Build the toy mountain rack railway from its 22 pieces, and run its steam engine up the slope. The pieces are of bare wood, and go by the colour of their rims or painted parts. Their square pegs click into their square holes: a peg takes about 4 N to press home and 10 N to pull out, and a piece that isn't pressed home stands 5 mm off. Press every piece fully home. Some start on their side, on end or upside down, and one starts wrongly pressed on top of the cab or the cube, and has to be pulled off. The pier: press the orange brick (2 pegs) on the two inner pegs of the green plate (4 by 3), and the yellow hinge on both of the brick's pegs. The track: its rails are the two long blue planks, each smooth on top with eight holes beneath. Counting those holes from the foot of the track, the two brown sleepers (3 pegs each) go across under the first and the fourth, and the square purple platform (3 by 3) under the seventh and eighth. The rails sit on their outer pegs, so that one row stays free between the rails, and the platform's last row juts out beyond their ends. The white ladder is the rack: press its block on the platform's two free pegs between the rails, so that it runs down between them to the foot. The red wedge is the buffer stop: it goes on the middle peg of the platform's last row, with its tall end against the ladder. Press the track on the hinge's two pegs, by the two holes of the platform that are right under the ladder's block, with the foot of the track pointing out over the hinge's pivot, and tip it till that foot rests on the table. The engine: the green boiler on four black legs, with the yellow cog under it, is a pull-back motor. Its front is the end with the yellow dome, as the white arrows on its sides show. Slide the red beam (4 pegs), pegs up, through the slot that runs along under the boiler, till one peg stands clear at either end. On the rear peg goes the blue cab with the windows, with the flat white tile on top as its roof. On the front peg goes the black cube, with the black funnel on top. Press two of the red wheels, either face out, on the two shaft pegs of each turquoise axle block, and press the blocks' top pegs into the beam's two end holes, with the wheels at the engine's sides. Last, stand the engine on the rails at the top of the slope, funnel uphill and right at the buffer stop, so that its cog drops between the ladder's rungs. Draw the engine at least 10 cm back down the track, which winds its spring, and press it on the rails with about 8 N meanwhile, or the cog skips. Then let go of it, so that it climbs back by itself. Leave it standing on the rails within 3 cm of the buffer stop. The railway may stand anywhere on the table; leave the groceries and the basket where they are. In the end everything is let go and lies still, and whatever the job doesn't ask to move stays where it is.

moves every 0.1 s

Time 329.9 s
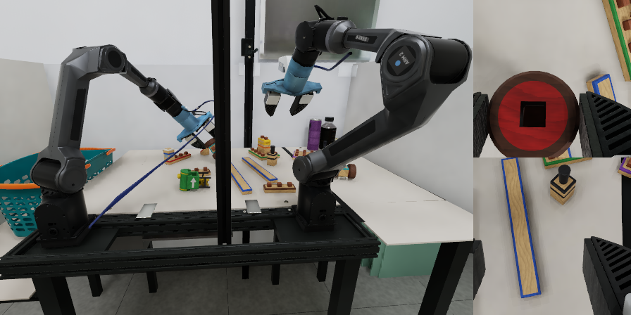C518 R536522433487575565598501517058 L475558481554571545579439502051

L517496500486487486490
L517496500485487486490
L518495500485487486490
L518496500485487487490
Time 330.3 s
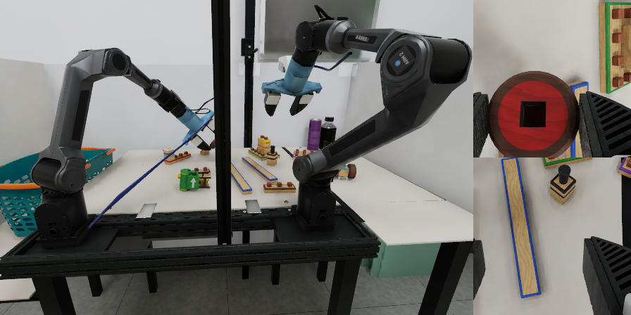C518 R536522433487575565598501517058 L480559481557571542568431525051

L518496500485487487490
L518497499484487487490
L518497499484487487490
L518497499484487487490
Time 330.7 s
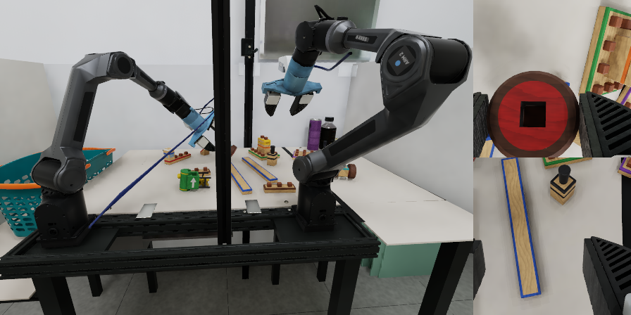C518 R536522433487575565598501517058 L484560481559570540555429544051

L518497499484488487490
L518497499484488488490
L518497498483488488490
L518498498483487488490
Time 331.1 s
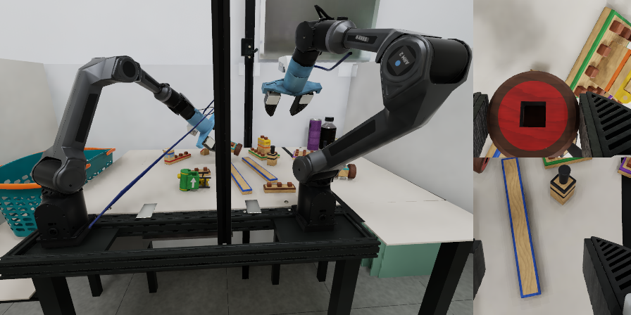C518 R536522433487575565598501517058 L490561481562569537535434566051

L518498498483488488490
L517499498483488489490
L517498498483488489490
L516498498483488489490
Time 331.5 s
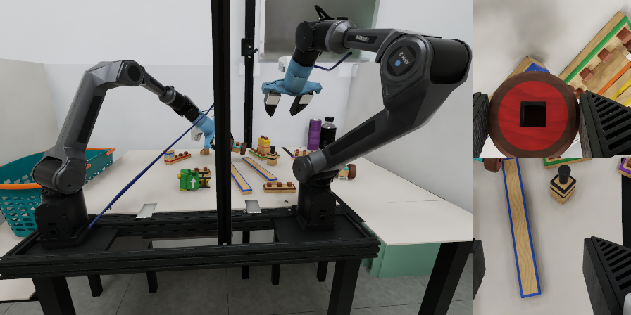C518 R536522433487575565598501517058 L495562480564569534517445582051

L516499498483488489490
L515499497482487489490
L515499497482487489490
L514499497482487490490
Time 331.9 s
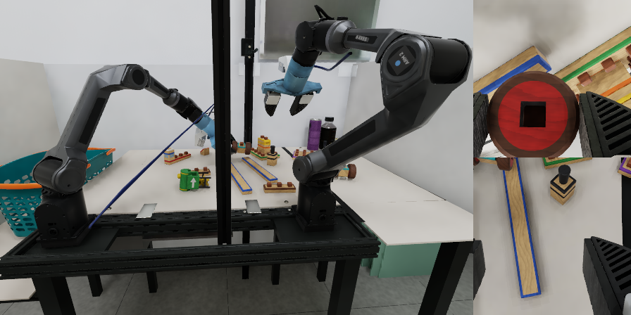C518 R536522433487575565598501517058 L499564480566568531500458591051

L513499498482488490490
L512499498482488490490
L512499497482488491490
L511500497482487491490
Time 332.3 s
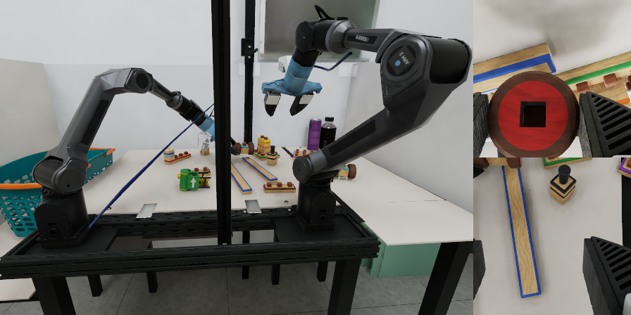C518 R536522433487575565598501517058 L502566480568568529480479596051

L511499497482487491490
L508501498486491493490
L507502498490494495490
L506502498493497496490
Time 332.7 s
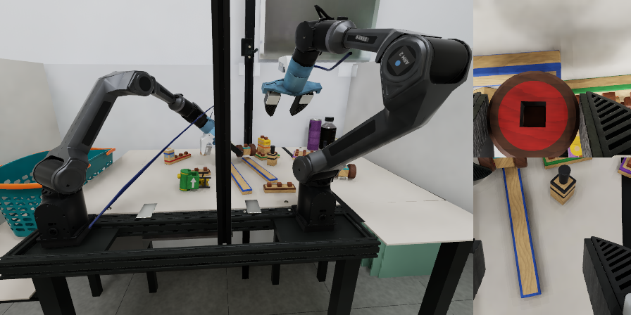C518 R536522433487575565598501517058 L504568480568568527468494595051

L506502498494498497490
L506501499495498497490
L505499498496499498490
L504496498498500498490
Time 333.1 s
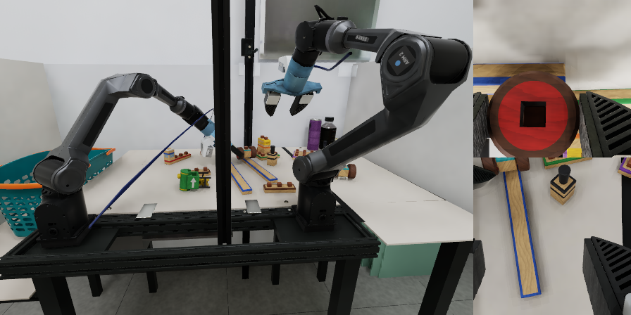C518 R536522433487575565598501517058 L504570480568568526465499594051

L503494499
L503494499
L503494499
L502494499
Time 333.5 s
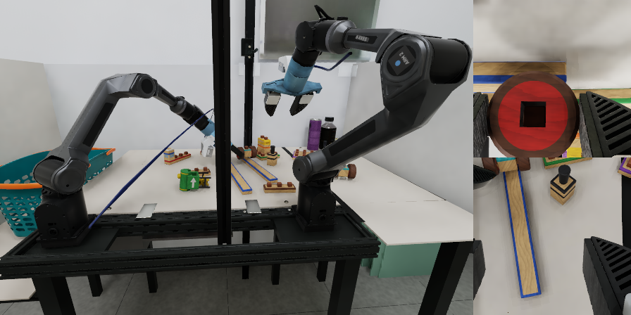C518 R536522433487575565598501517058 L505570480569568526465500594051

L502495499
L501496499
L501497500
L500498500
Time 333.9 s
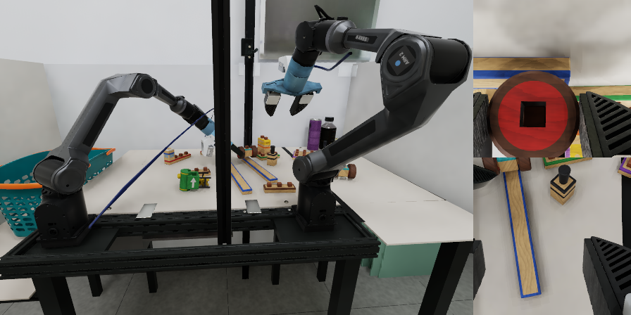C518 R536522433487575565598501517058 L505569479570567525466500594051

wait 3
L500499501
L500500501
L500503501
L500506501
L500506501
L500509501
L499513500
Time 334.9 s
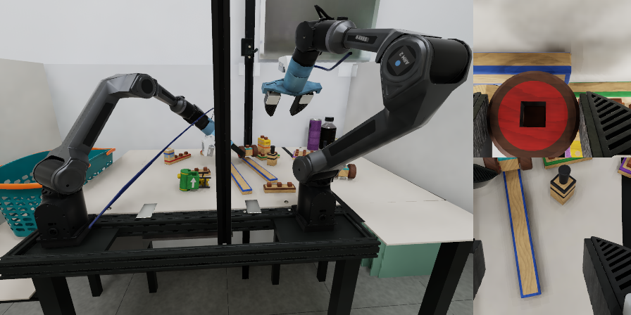C518 R536522433487575565598501517058 L506569479570566525466501594051

L499513500
L499512500
L498510501
L498509501
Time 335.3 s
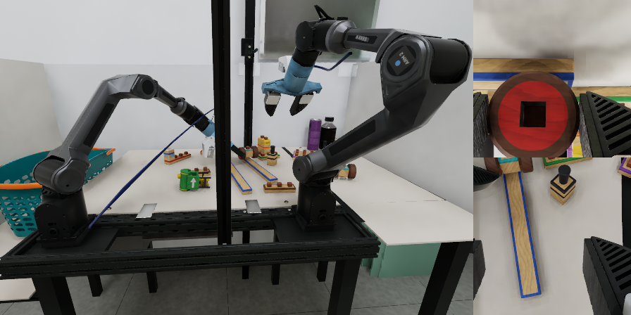C518 R536522433487575565598501517058 L506570479571566525467501594051

L498508501
L498508501
L498507501
L498505500
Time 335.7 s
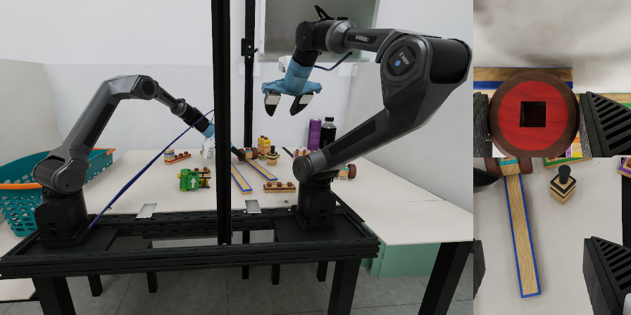C518 R536522433487575565598501517058 L506572479570567525466501594051

L499502500
hold
hold
hold
L500500500500500500530
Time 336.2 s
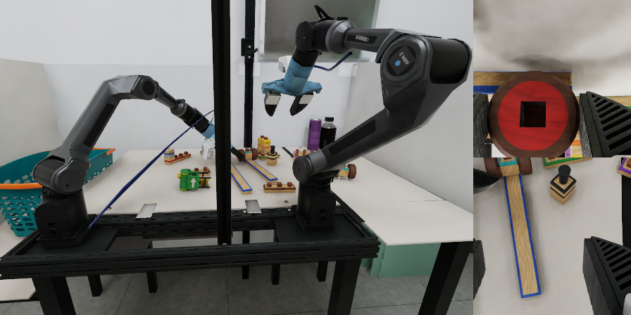C518 R536522433487575565598501517058 L506572479570567525466501594053

L500500500500500500530
L500500500500500500525
L500500500500500500506
hold
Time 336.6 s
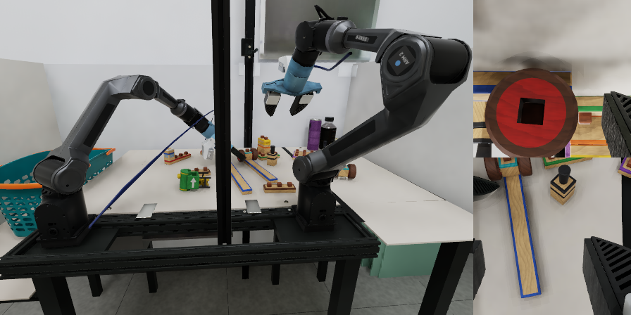C518 R536522433487575565598501517058 L506572479570567525466501594079

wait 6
L500488500
L499476499
L495468500504502501500
L492462501509505502500
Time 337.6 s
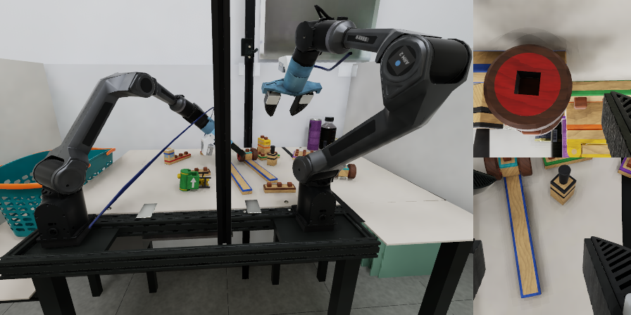C518 R536522433487575565598501517058 L505566480569567527465498594079

L490469501513510504500
L488478500515514507500
L485485499516515509500
L483487500517516510500
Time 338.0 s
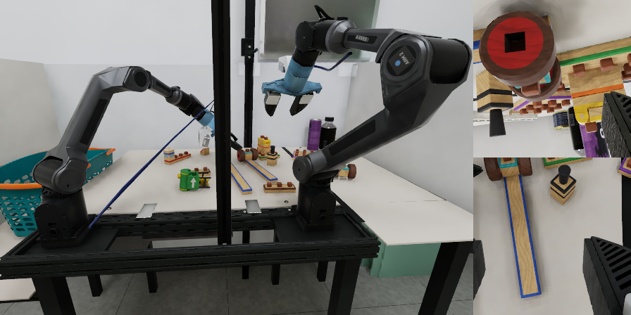C518 R536522433487575565598501517058 L502559480569567528479482596079

L482487500517516511500
L480489499517516511500
L478491499517515512500
L476491499517515512500
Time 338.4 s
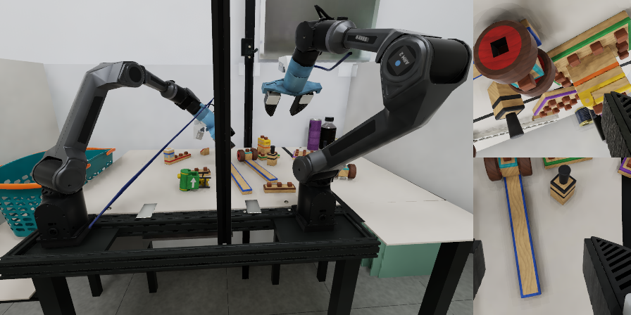C518 R536522433487575565598501517058 L498556480567568529496464593079

L475493498516516513500
L473494498515516513500
L472494498515516514500
L470495498515516514500
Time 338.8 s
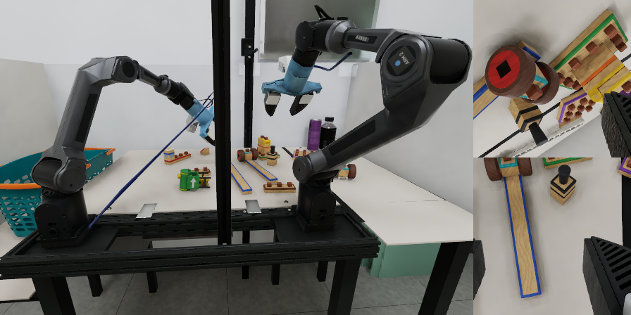C518 R536522433487575565598501517058 L490553480563571530516449585079

L469496498515516514500
L469497498515516515500
L468497498514516515500
L467498498514516515500
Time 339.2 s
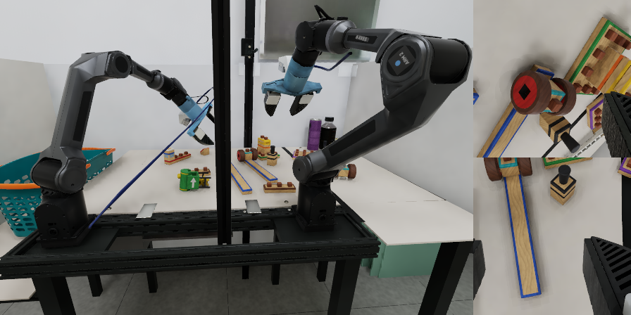C518 R536522433487575565598501517058 L481551480558575532538440571079

L466499498513516516500
L465500498513516516500
L465500497512516516500
L465500497512516516500
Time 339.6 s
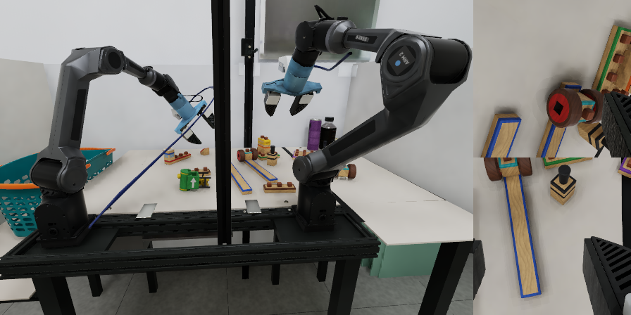C518 R536522433487575565598501517058 L470551480551579534560439551079

L465501497511517517500
L465502496511517517500
L466503496510517517500
L466504496509517517500
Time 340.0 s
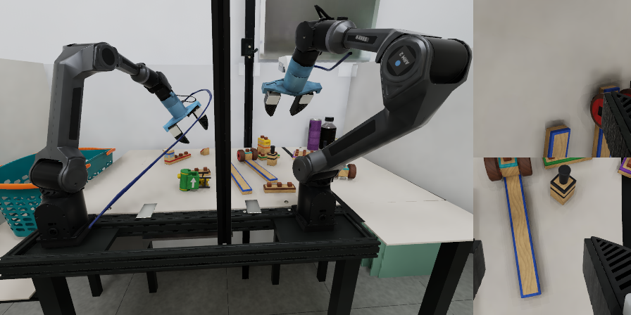C518 R536522433487575565598501517058 L460551480544582535578445531079

L466504496508518517500
L467505496508518517500
L468505496507519517500
L469506496507519517500
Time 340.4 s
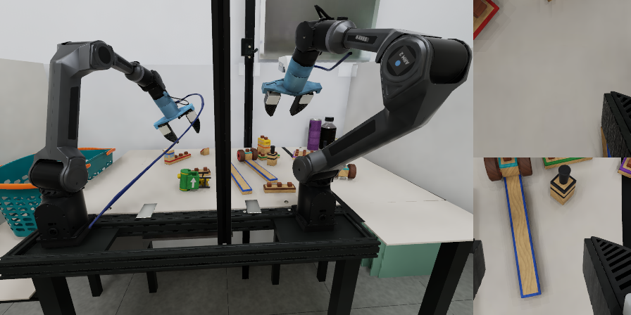C518 R536522433487575565598501517058 L450552479537586535590457509079

L470507496506519517500
L471507496506519517500
L473508496504519517500
L474509495504519516500
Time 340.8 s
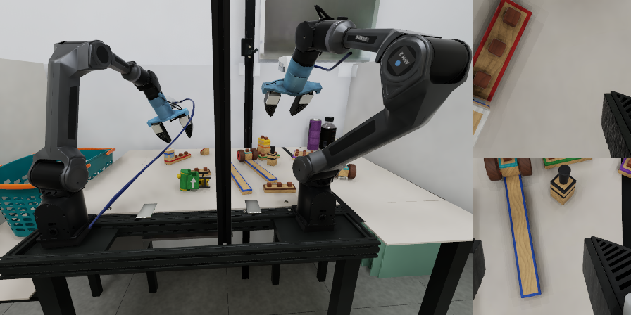C518 R536522433487575565598501517058 L443555478530589533595473487079

L476509495503520516500
L478510496503520516500
L480511496502520515500
L482511496501519514500
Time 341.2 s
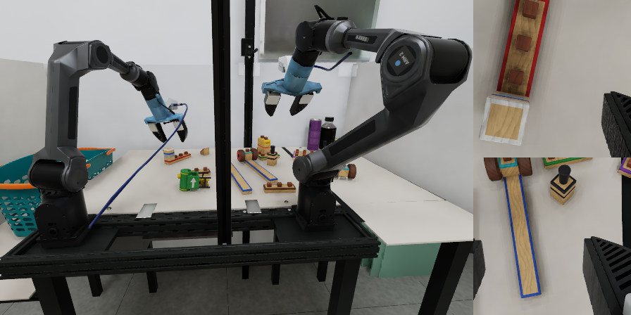C518 R536522433487575565598501517058 L437557478524592532593489464079

L486510497500514511500
L488510497498510508500
L490510498498507506500
L490509499498506506500
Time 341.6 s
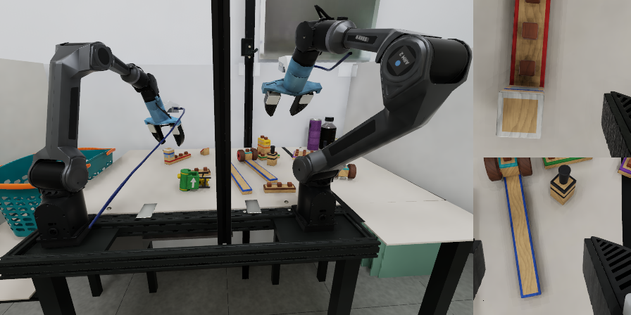C518 R536522433487575565598501517058 L435559477521594529589495454079

L490509499498506506500
L490509499498506506500
L491508499498504504500
L492505500499502503500
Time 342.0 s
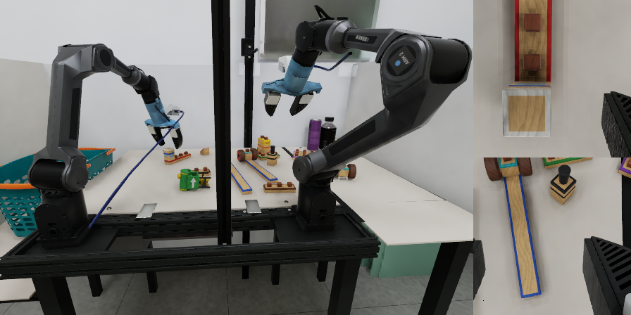C518 R536522433487575565598501517058 L433562476518595526586498449079

L494503500
L495502500
L495502500
L495502500
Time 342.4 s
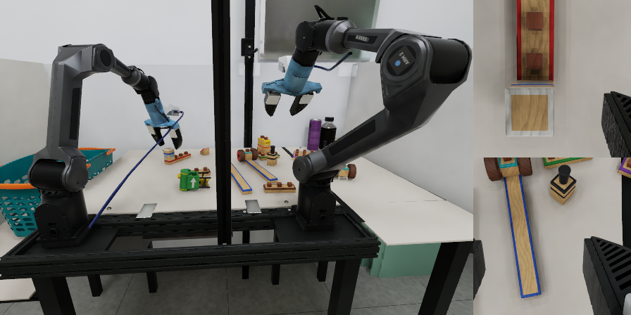C518 R536522433487575565598501517058 L433562476518595526586498448079

L496502500
L497501499
hold
hold
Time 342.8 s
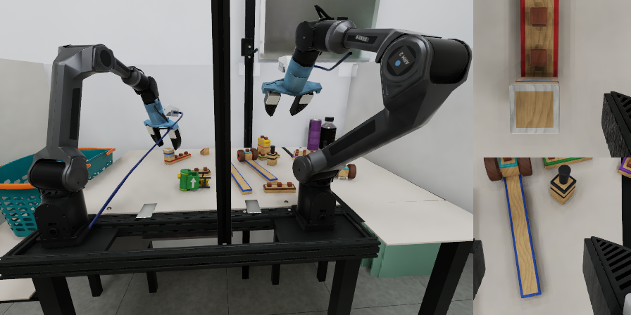C518 R536522433487575565598501517058 L432562476517595526586499448079

hold
hold
L500507501500500500480
L500513501500500500480
L499517502500500500489
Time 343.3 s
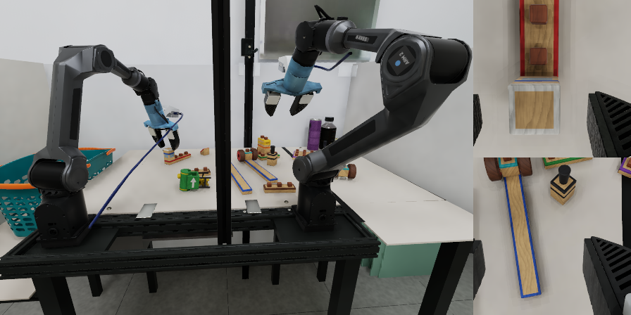C518 R536522433487575565598501517058 L432564476516595525585499448061

L500514502
L500512502
L501510501
L501510501
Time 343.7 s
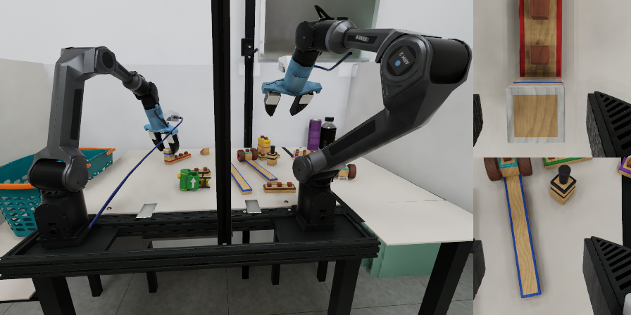C518 R536522433487575565598501517058 L431567476516596525585500448060

L502511501
L502512502
L502512502
L502508501
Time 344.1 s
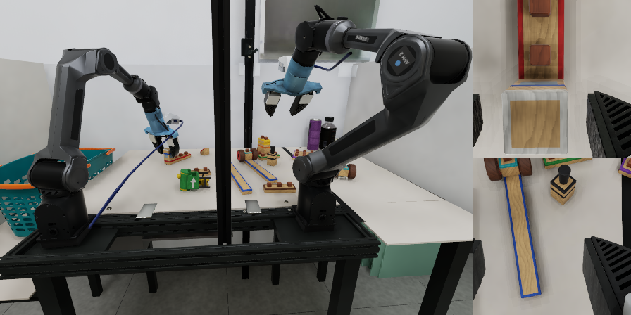C518 R536522433487575565598501517058 L431571476516596525585500448060

L502505501
L502503501
L503502501
L502502501
L502502501
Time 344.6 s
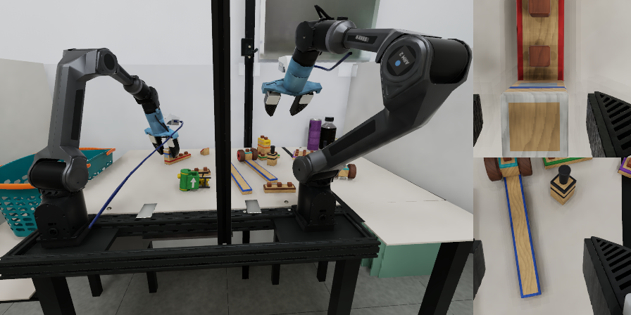C518 R536522433487575565598501517058 L431571477516595525585500448060

L502502500
L501502500
hold
hold
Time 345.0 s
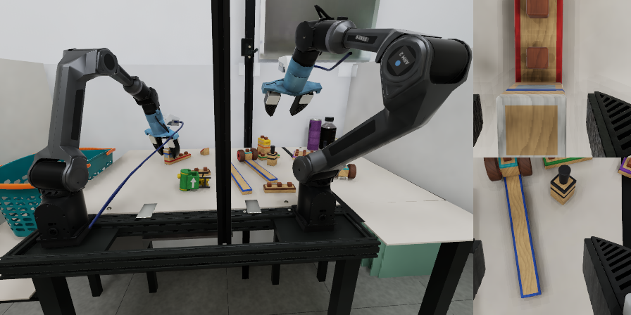C518 R536522433487575565598501517058 L431572477516595526586499448060

hold
hold
L500500500500500500460
L500500500500501500460
L500500500500501500460
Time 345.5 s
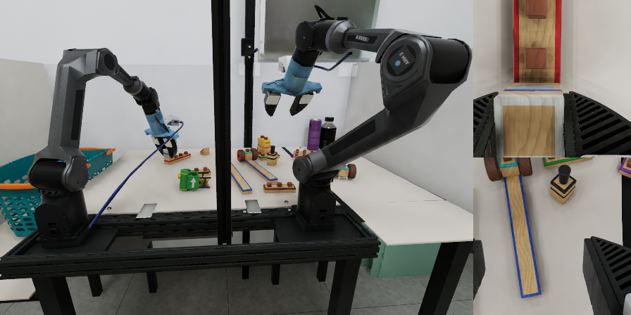C518 R536522433487575565598501517058 L431572477517595526585499448031

L500500500500500500469
L500500500500500500470
L500500500500500500469
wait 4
L505492499500497500490
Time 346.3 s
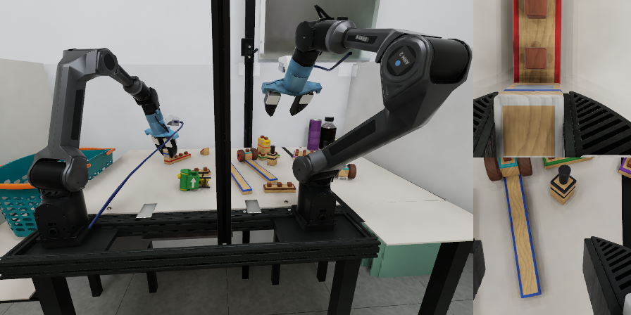C518 R536522433487575565598501517058 L431572477517595526585499448031

L510485497499493500490
L521484495498486500490
L532483492497482500490
L540484491499482500490
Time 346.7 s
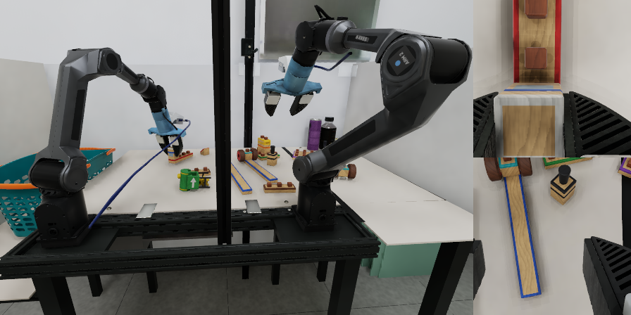C518 R536522433487575565598501517058 L438570475513596525592498461031

L542486489499482500490
L539488490500484500490
L538491490500484501490
L537494491501484501490
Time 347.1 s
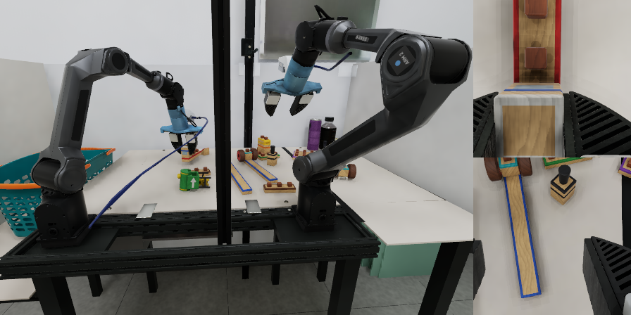C518 R536522433487575565598501517058 L452567471508596526598498479031

L534497491501485501490
L529498492501485501490
L523498493502485501490
L518498495502486501490
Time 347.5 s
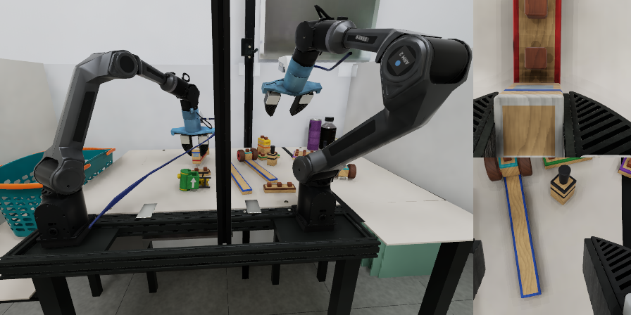C518 R536522433487575565598501517058 L462568469503596527600498494031

L512498497502490501490
L509500499502492501490
L506501500502494501490
L505502500502495502490
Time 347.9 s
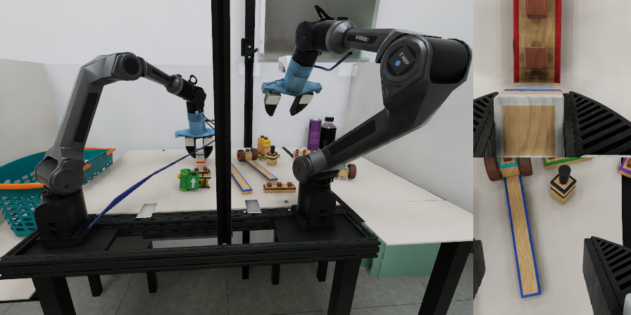C518 R536522433487575565598501517058 L465569468500596528600499504031

L505502500502495502490
L505501501502496501490
L503501502502498501490
L502502502
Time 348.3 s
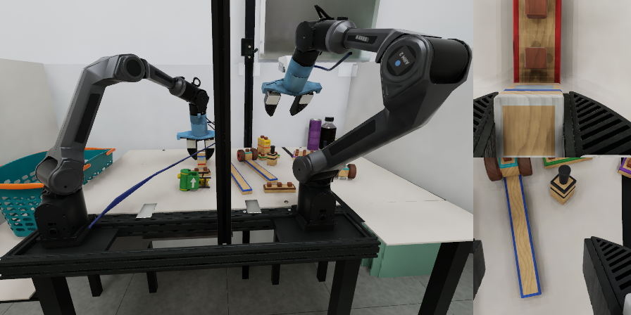C518 R536522433487575565598501517058 L466571467498596529600500509031

L501501502
L501501502
hold
hold
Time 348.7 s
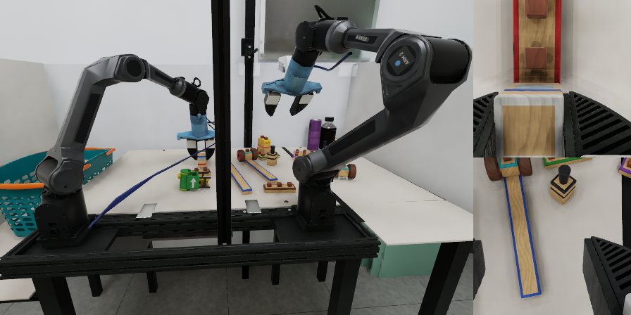C518 R536522433487575565598501517058 L466571467498596530600500509031

L501500501501500501529
L501500501501500501529
L500500501500500500524
L501498501500500500506
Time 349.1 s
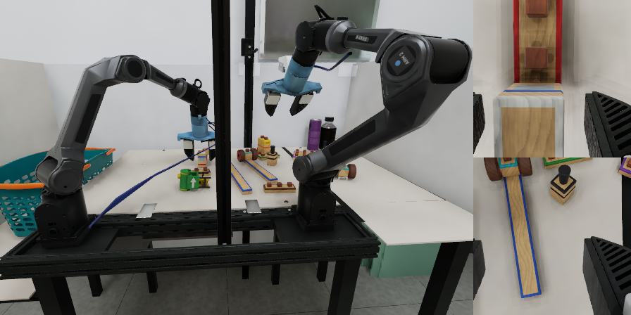C518 R536522433487575565598501517058 L466572467497595530600501509058

L501497501
L500498500
hold
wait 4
L500489499
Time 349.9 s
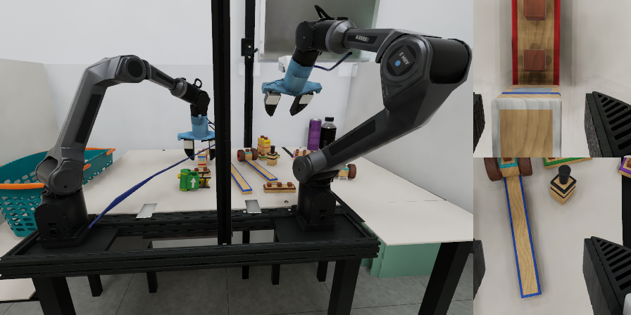C518 R536522433487575565598501517058 L467572468497595530600500509058

L499479499
R489507506495499500500 L498467499502500498500
R477514513491498500500 L498460499505500496500
R471519517488498500500 L498460500506500495500
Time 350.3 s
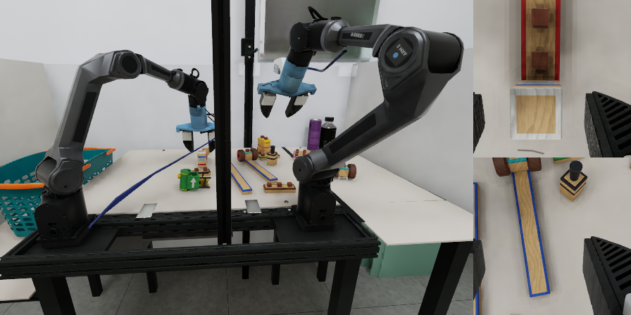C518 R533524434486578562598503519058 L466564468498595532600499509058

R469521519488499498500 L495459499506500495500
R468520520490499497500 L492460497506500495500
R468519520491499497500 L490460496506500495500
R468519520492499496500 L488461494505501496500
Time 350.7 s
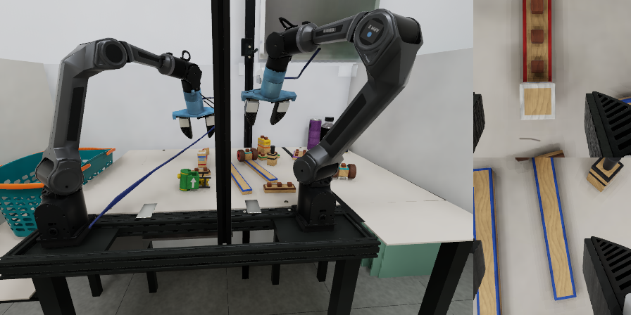C518 R522531440487586549598503520058 L466549468504592540599492508058

R467520520492499496500 L484462493505502496500
R467518520493499496500 L483464493505503496500
R467519520494500496500 L480465491505502496500
R466519519495500496500 L478466490505502497500
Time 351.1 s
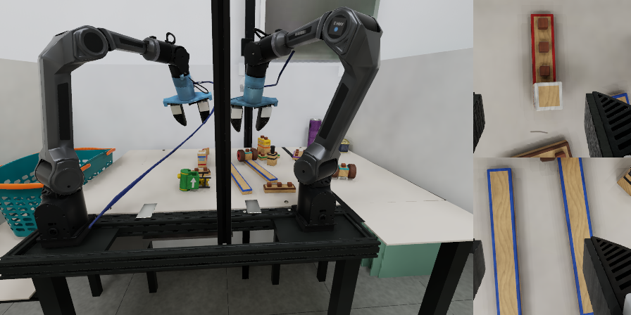C518 R509538447491591540598500521058 L461534465510588547599487504058

R467519519496501497500 L477467490505502497500
R467519519497501497500 L475470488505502498500
R466519519498501498500 L472472486505502498500
R467518518498501498500 L471475485505502498500
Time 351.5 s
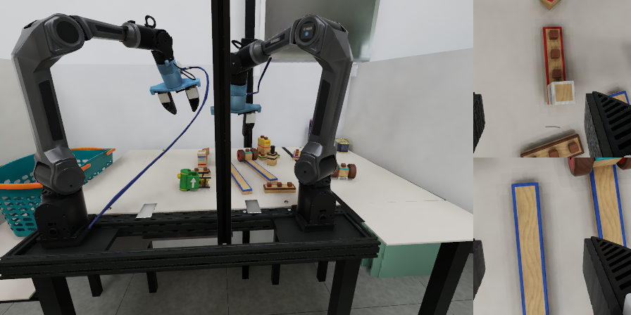C518 R498545453494593536598499520058 L452523462514584552599484500058

R466518518 L469478483505501499500
R465518518500502498500 L469480482505501499500
R466518517 L469481482505501500500
R466518517501503499500 L468485481504501500500
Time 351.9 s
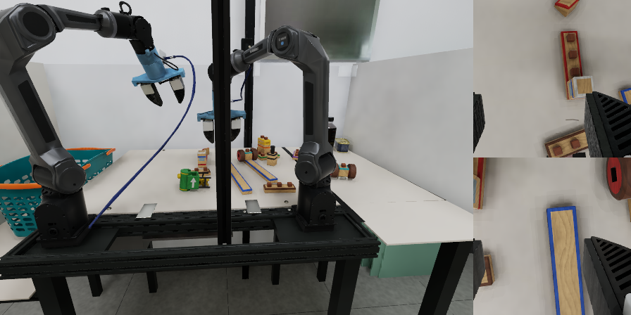C518 R487551458496594535598498518058 L443517457515581557599483498058

R466518517501504500500 L467488479504500500500
R466517517502504501500 L467491478504500501500
R465517516502505502500 L467495476503499501500
R464517516503506503500 L466498475503499502500
